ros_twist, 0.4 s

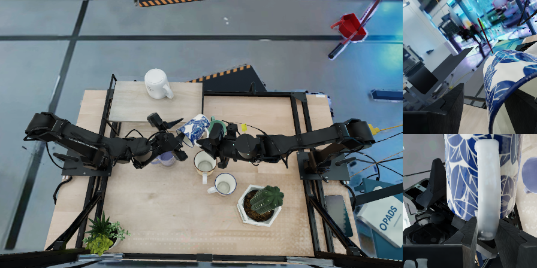R 2 25 286, 29 91 -30, -25 -23 -94, 14. L 68 83 295, 70 -71 -8, -61 -54 -58, 34. Camera -288 16 1037, 40 0 -92, 2 -100 0

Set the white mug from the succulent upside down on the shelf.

right_twist: {linear: {x: 0.000, y: 0.000, z: 0.001}, angular: {x: 0.00, y: 0.00, z: 0.00}}
right_gripper: {position: 0.000}
left_twist: {linear: {x: -0.025, y: 0.026, z: 0.003}, angular: {x: 0.01, y: 0.00, z: 0.00}}
left_gripper: {position: 0.034}
